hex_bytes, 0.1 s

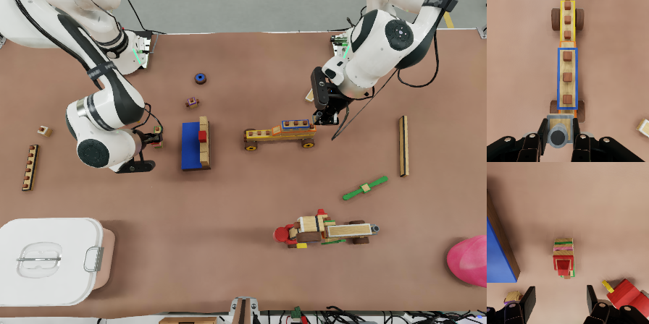R -364 823 409, -3 84 54, -100 1 -7, 63. L 236 749 436, -24 97 -1, -3 0 100, 31. Camera 933, -2 94 35, 100 2 0

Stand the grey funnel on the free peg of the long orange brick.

8008008008008008004907FD803808800800800FFF
